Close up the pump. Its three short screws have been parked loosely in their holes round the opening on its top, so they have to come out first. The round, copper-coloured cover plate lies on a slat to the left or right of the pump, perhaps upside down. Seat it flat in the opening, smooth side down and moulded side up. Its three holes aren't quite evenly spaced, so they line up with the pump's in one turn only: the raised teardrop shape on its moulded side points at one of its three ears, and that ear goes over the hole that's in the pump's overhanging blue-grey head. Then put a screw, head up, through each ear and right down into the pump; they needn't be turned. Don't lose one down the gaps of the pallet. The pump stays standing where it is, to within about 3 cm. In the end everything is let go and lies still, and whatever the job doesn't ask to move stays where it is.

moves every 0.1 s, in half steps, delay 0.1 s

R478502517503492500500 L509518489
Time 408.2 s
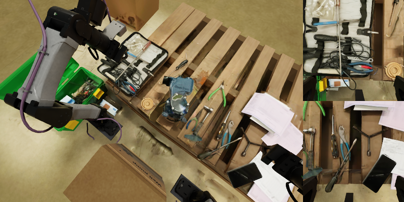C571 R605620241529588539579500439090 L466619348529588536580498440090

R458504534504484499500 L518536479
R439504548509478498500 L525548468500498500500
R429500552510476496500 L525544468502494499500
R429496552513478497500 L523536475506490498500
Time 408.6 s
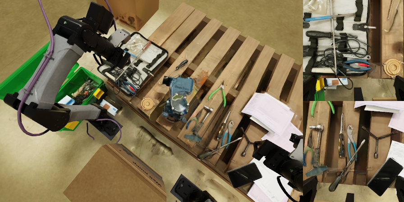C571 R599622246525587542585501447090 L469626344529590533578498438090

R431494555513480497500 L526542475506490498500
R434498555513480497500 L529548472506488498500
R434498555513480497500 L529552469505488496500
R455496540511488498500 L520534483506488495500
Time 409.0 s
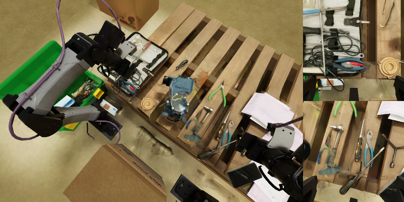C571 R586623256518585550592502462090 L474635337528590533578499437090

R453494541513488497500 L521534484506486495500
R449494545513486497500 L525540480506486495500
R434496555513480497500 L530554471505488496500
R452494542511486498500 L520540480505488496500
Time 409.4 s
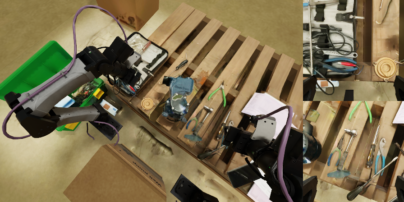C571 R577623263514583555596503472090 L478643332528590534579499438090

R456496544511488498500 L521536484506486495500
R450500549511486498500 L527538482506486495500
R435504560511480498500 L530552471505488496500
R452504548509484498500 L523540480505488496500
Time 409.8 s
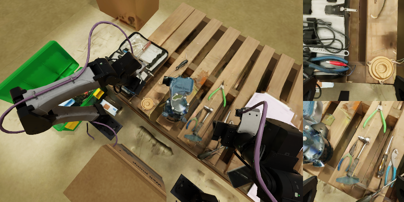C571 R568623270508579560599502484090 L483652327527590534579499439090

R456502550509486498500 L522542483505486496500
R450500552511484498500 L527546482505486496500
R435502560511478498500 L529560472504488499500
R450500549510484499500 L521548482503488500500
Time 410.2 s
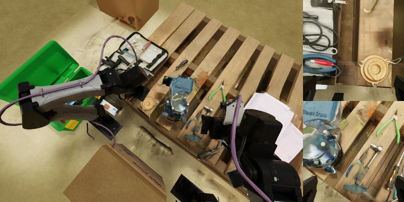C571 R559624277502577563600502495090 L487660321527590535580499440090

R451500551511484498500 L522544483503486497500
R446498553511482498500 L527546482505486496500
R434496561514476498500 L527558473504488499500
R435498560513476497500 L524562476504488499500
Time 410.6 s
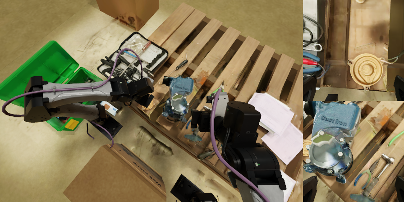C571 R550626284495576565600501505090 L491668316526590535581499442090

R444492554514480498500 L521554484505488496500
R461484540514486498500 L514534495505488496500
R475480530513490499500 L510526502505490496500
R484482522513494499500 L505522506506492498500
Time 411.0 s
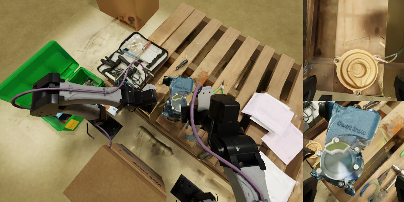C571 R543629290491574566599500514090 L495677312525590536582499443090

R489488518510494499500 L497526505506494500500
R491496514508496501500 L494526505504496502500
R492504509506496500500 L494518505504496502500
R492510507 L494512505504496502500
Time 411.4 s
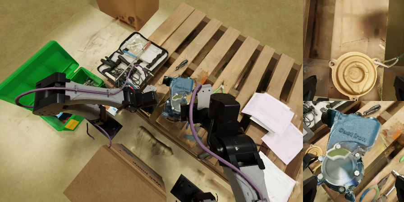C571 R542628292490572569599499515090 L496680312526589536583498444090

R493508504 L494508505504496502500
R493506504 L491508505504496505500
R493508504 L488508505504496505500
R493506504 L487508503502496506500
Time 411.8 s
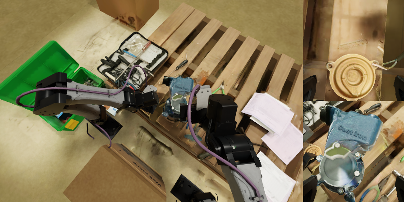C571 R542630292490572569599499515090 L496680312527589537583497445090

R493506504 L487506503502496506500
R493504504 L487506503502496506500
R491504502 L487506503502498506500
R493502501 L487506503502498506500
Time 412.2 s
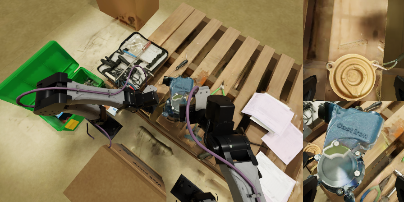C571 R542633292490572568599499515090 L496680312527589537583497445090

R493498501 L487506503502498506500
R493494501 L487506503502498506500
R493490501 L487506503502498506500
R493490501 L487506503502498506500
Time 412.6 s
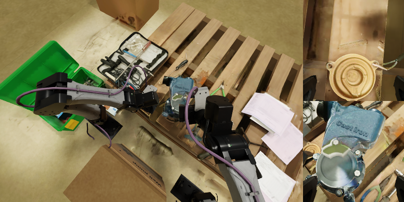C571 R542634292490572568599499515090 L496680312527589537584497445090

R493490501 L487506503502498506500
R493492501 L489506502
R494492500 L493504501
R495494497 L494504500
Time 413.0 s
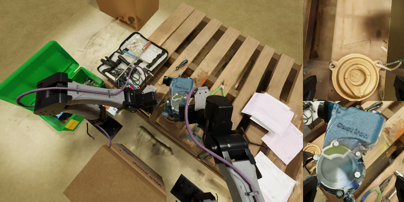C571 R542634293490572569599499516090 L495681313526589538584499445090

R495494497 L494502500
R495494497 L496502498
R496492498 L496502498
R496492498 L496502498
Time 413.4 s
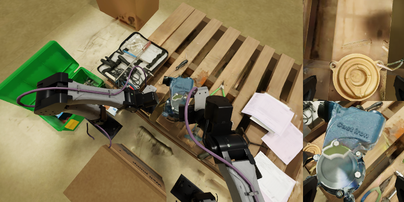C571 R542634293490572569599499516090 L495681313525589538584500446090

R496492498 L496502498
R496492498 L496502498
R496492498 L496502498
R496492498
R496494498
hold
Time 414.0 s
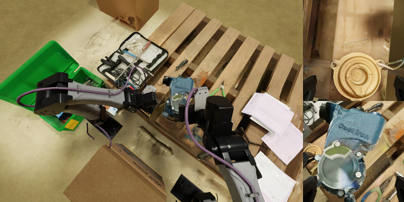C571 R542633293489571569599499516090 L495681313525589538584500446090

hold
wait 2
R501506507500494500492 L502506499
R505510514500488500492 L502514496
R507516517500486500484 L503522495
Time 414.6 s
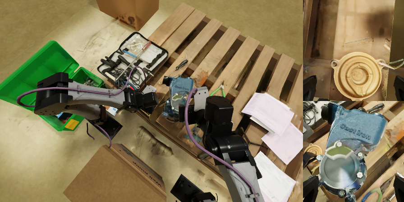C571 R541633293488571570598499519084 L494682312524589538584501446090

R509524522497486500484 L508524493
R507530517497490500484 L513520497502500493500
R503530513494492500484 L516514500501500492500
R504526507497496500484 L517510504501498492500
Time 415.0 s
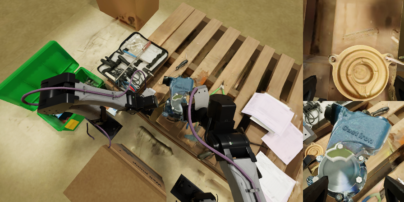C571 R541634294483570569597499525061 L493687311522590538584503445090

R505526509497498500484 L518508505501498492500
R507530508496500501484 L517508504501498492500
R508528506494502500484 L514508504502500493500
R509528508496502501484 L514506504502500493500
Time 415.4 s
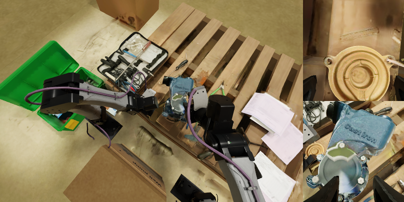C571 R541636295481570569596499527036 L493689311522590538584502445090

R508530506494502500490 L515504505502500493500
R508532506 L514500504500500494500
R508532506 L512498505
R508532506 L511496504
